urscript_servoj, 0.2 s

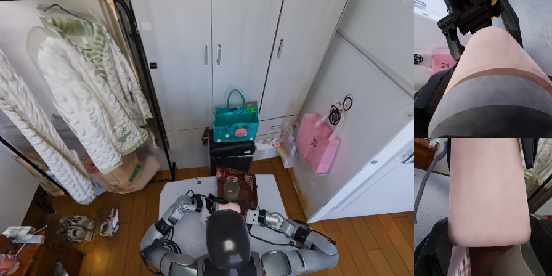R joints -21 -77 33 -27 30 -23 19, 230 -53 171, 36 91 -20, 85 -24 46, 62. L joints -51 54 -25 -24 -10 -10 -65, 225 -11 200, 0 -88 -48, -47 42 -78, 62. Camera -104 70 1063, 63 -3 -77, -6 -100 -1
servoj([-0.3610, -1.3517, 0.5780, -0.4713, 0.5217, -0.3933, 0.3325]) # right
rq_move(61) # right
servoj([-0.8914, 0.9350, -0.4372, -0.4185, -0.1811, -0.1704, -1.1303]) # left
rq_move(62) # left

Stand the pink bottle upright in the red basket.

servoj([-0.3608, -1.3564, 0.5792, -0.4809, 0.5219, -0.3910, 0.3270]) # right
rq_move(1) # right
servoj([-0.8902, 0.9351, -0.4350, -0.4179, -0.1833, -0.1801, -1.1356]) # left
rq_move(83) # left
